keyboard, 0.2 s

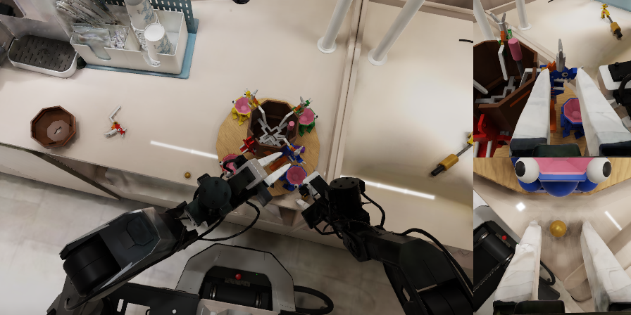R 178 921 162, -33 83 45, 81 0 59, 33. L 90 734 204, 80 17 57, 57 4 -82, 26. Camera 935, 0 96 28, 100 0 0

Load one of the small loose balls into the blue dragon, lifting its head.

R> x33 L> x1
